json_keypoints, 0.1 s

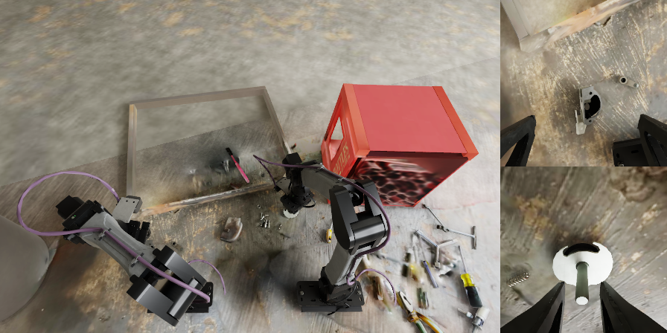R 282 -145 45, 0 0 -100, 60 -80 0, 30. L 151 363 165, 33 -7 -94, -17 -98 1, 89. Camera -135 32 929, 56 -2 -83, -1 -100 2
{"right": {"points": [282.3, -144.6, 165.0, 267.2, -125.1, 45.0, 297.0, -164.8, 45.1]}, "left": {"points": [111.9, 370.7, 278.4, 141.9, 309.1, 165.9, 160.8, 416.1, 164.8]}}

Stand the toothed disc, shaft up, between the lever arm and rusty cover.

{"right": {"points": [285.2, -142.6, 158.2, 269.0, -122.6, 38.3, 299.3, -163.0, 38.1]}, "left": {"points": [111.8, 370.8, 278.2, 141.9, 308.5, 165.9, 160.9, 416.5, 164.7]}}
